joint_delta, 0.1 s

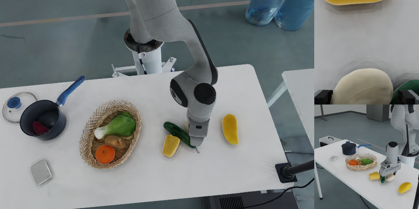R joints 21 41 17 -107 -19 145 -4, 499 386 50, 0 0 -100, 99 16 0, 77. Camera 836 356 895, -42 -16 -89, -26 96 -5

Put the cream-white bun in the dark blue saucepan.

R502507497502497505502501
